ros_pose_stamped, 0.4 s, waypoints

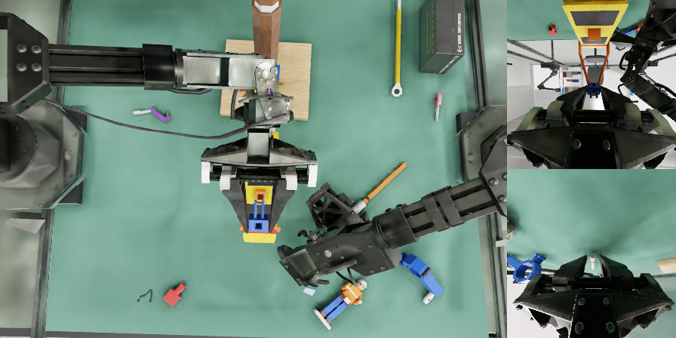R -96 -165 14, 36 -41 -84, 75 66 0, 28. L -126 17 216, -87 2 -50, -3 -100 1, 26. Camera -154 8 795, 17 3 -98, 1 -100 -3
right_pose: {position: {x: -0.0963, y: -0.1653, z: 0.0138}, orientation: {x: 0.396, y: 0.874, z: -0.118, w: 0.257}}
right_gripper: {position: 0.0283}
left_pose: {position: {x: -0.1257, y: 0.0168, z: 0.2156}, orientation: {x: -0.866, y: 0.015, z: 0.500, w: 0.004}}
left_gripper: {position: 0.0265}

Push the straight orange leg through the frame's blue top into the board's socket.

right_pose: {position: {x: -0.0961, y: -0.1654, z: 0.0140}, orientation: {x: 0.396, y: 0.874, z: -0.117, w: 0.257}}
right_gripper: {position: 0.0008}
left_pose: {position: {x: -0.1257, y: 0.0167, z: 0.2154}, orientation: {x: -0.866, y: 0.015, z: 0.500, w: 0.004}}
left_gripper: {position: 0.0134}
